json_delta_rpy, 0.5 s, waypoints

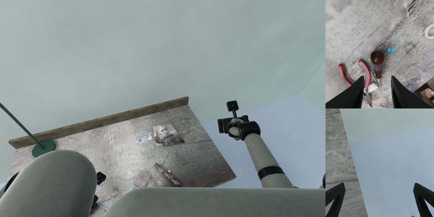R 582 -278 220, 71 -13 -69, 3 -98 21, 89. L 252 371 64, -1 0 -100, -49 -87 0, 35. Base. Camera 65 60 848, 70 0 -71, 1 -100 1

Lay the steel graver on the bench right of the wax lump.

{"left": {"position": {"x": 8.4, "y": -3.6, "z": -23.9}, "rotation": {"roll": -0.1, "pitch": -0.5, "yaw": 2.4}}, "base": {"forward": -0.2, "left": 0.1, "turn_left": 0.0}}
